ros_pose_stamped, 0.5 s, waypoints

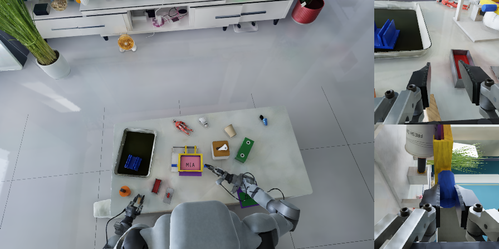R 389 -114 98, 55 84 1, -1 0 100, 18. L 222 321 98, 85 -36 -38, -32 -93 16, 32. Camera 69 29 1474, 42 -2 -91, -7 -100 -1
right_pose: {position: {x: 0.3893, y: -0.1135, z: 0.0980}, orientation: {x: 0.198, y: 0.675, z: 0.681, w: 0.206}}
right_gripper: {position: 0.0180}
left_pose: {position: {x: 0.2222, y: 0.3206, z: 0.0979}, orientation: {x: 0.827, y: -0.093, z: 0.531, w: 0.159}}
left_gripper: {position: 0.0317}

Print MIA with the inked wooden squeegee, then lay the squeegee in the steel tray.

right_pose: {position: {x: 0.3901, y: -0.1154, z: 0.0961}, orientation: {x: 0.199, y: 0.677, z: 0.677, w: 0.207}}
right_gripper: {position: 0.0000}
left_pose: {position: {x: 0.1889, y: 0.3371, z: 0.0907}, orientation: {x: 0.833, y: -0.065, z: 0.542, w: 0.090}}
left_gripper: {position: 0.0320}
